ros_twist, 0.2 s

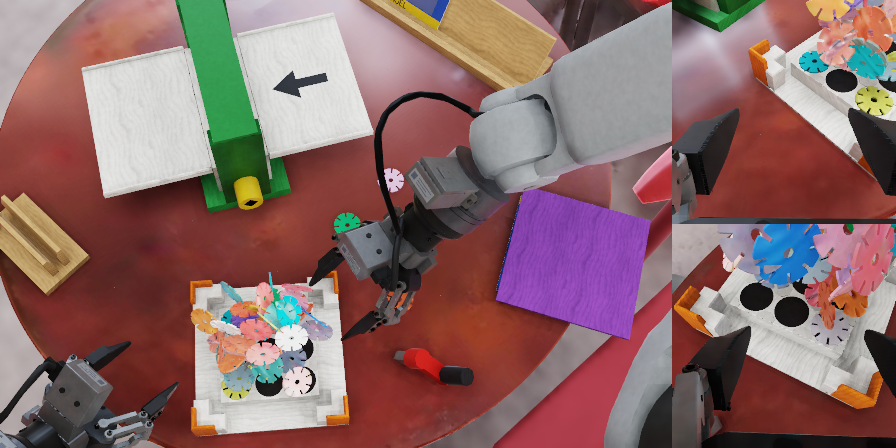R 320 -191 76, 13 72 -68, 98 -19 -1, 74. L 398 7 78, 17 -82 -55, -98 -19 -3, 73. Camera 93 -8 971, 31 -26 -91, -65 -76 0

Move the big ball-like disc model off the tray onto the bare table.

right_twist: {linear: {x: 0.002, y: 0.003, z: -0.003}, angular: {x: 0.02, y: 0.00, z: 0.04}}
right_gripper: {position: 0.074}
left_twist: {linear: {x: -0.175, y: -0.120, z: -0.029}, angular: {x: 0.18, y: 0.14, z: -0.65}}
left_gripper: {position: 0.074}
